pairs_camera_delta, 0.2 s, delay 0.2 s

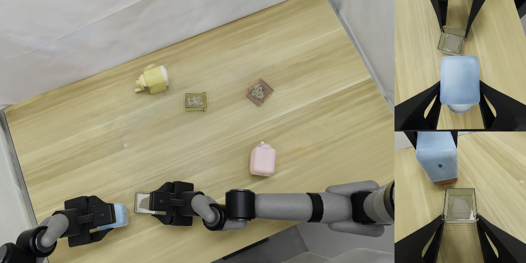R -101 182 899, -80 12 59, 3 -97 24, 52. L -217 205 852, 53 10 84, 19 95 -23, 53. Camera 945, 0 -24 -97

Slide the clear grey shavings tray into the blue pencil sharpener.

R: position x=-1 y=+0 z=+4 rotation rx=+0.2 ry=+0.6 rz=+0.3 grip=-5 | L: position x=+0 y=+0 z=+2 rotation rx=-0.1 ry=+0.0 rz=-0.3 grip=-5
